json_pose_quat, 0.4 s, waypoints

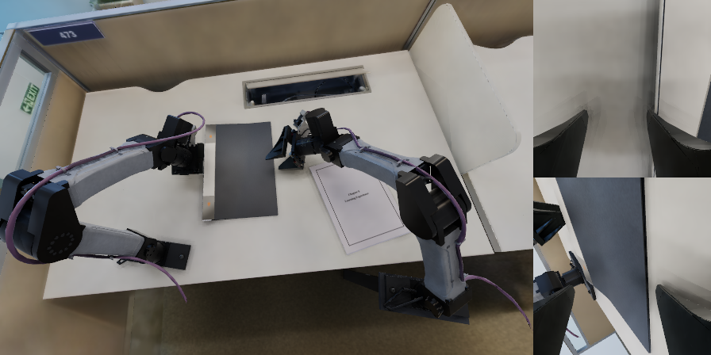R 344 60 42, 1 85 -53, -2 -53 -85, 76. L 284 341 18, 30 6 -95, 14 -99 -1, 56. Camera 51 2 715, 32 11 -94, 14 -99 -7
{"right": {"position": [0.344, 0.060, 0.042], "rotation": [0.487, -0.873, 0.013, 0.000], "gripper": 0.076}, "left": {"position": [0.284, 0.341, 0.018], "rotation": [0.017, -0.985, -0.069, -0.154], "gripper": 0.056}}

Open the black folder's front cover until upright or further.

{"right": {"position": [0.339, 0.056, 0.034], "rotation": [0.478, -0.878, 0.014, 0.005]}, "left": {"position": [0.294, 0.320, 0.026], "rotation": [0.015, -0.984, -0.074, -0.164]}}
